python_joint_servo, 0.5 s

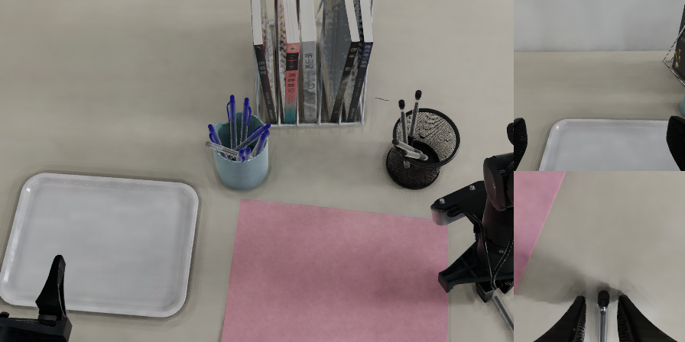R joints 5 104 -45 -6 54 -15, 202 -300 16, -31 -14 -94, 40 -92 0, 23. L joints -4 2 0 0 19 -1, 181 285 183, 96 -5 -26, -5 -100 0, 100. Camera 3 -4 853, 40 2 -92, 1 -100 -2
right.servo_j([0.094, 1.812, -0.780, -0.099, 0.943, -0.253])
right.gripper.move(0.023)
left.servo_j([-0.072, 0.030, -0.004, 0.001, 0.324, -0.021])
left.gripper.move(0.100)

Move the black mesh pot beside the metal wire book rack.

right.servo_j([0.093, 1.654, -0.776, -0.083, 1.008, -0.258])
right.gripper.move(0.031)
